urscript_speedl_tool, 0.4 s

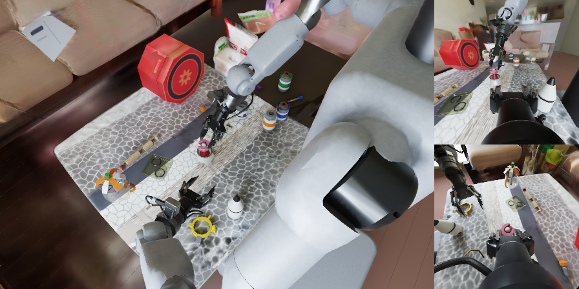R -45 890 635, -43 86 -27, -53 0 85, 49. L -38 900 474, 47 37 80, 87 0 -50, 70. Camera 992, 0 82 58, 100 0 0

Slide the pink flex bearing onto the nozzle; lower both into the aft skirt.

speedl(in_tool([-0.013, 0.001, 0.021, -0.01, 0.02, -0.01]), a=5) # right
rq_move(234) # right
speedl(in_tool([0.000, 0.000, 0.000, 0.00, 0.00, 0.00]), a=5) # left
rq_move(51) # left
